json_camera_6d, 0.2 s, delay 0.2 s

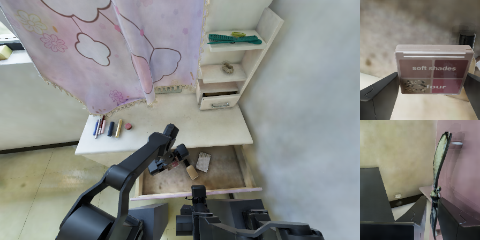R 87 394 615, -1 14 99, -7 -99 14, 8. L -41 216 615, 15 59 79, 88 -44 16, 55. Camera 640, 0 -53 -85
{"right": {"position": [0.087, 0.394, 0.615], "rotation": [-0.998, 0.067, -0.020, -0.069, -0.987, 0.144], "gripper": 0.008}, "left": {"position": [-0.041, 0.216, 0.615], "rotation": [-0.445, -0.677, 0.586, 0.883, -0.441, 0.161], "gripper": 0.055}}

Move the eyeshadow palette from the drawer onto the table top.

{"right": {"position": [0.087, 0.394, 0.615], "rotation": [-0.998, 0.066, -0.021, -0.068, -0.987, 0.145], "gripper": 0.003}, "left": {"position": [-0.075, 0.101, 0.637], "rotation": [-0.909, -0.211, 0.360, 0.334, -0.885, 0.324], "gripper": 0.014}}
